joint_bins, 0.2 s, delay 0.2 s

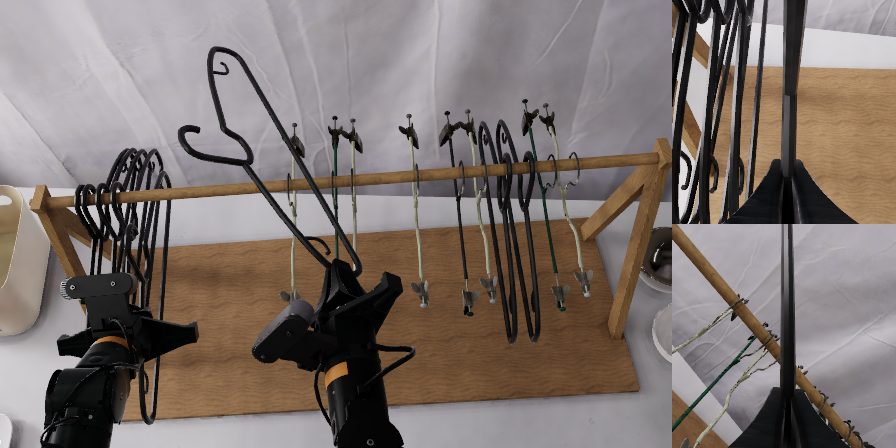R joints 55 107 -108 -73 52 27, 377 83 420, 96 21 -16, 26 -61 75, 4. L joints 4 73 -67 4 42 -5, 362 346 306, 71 16 -68, 18 -98 -4, 3. Camera 10 -1 1075, 55 12 -83, 10 -99 -8

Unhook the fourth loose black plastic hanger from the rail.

128 128 128 128 128 128 0 134 134 119 118 134 139 0
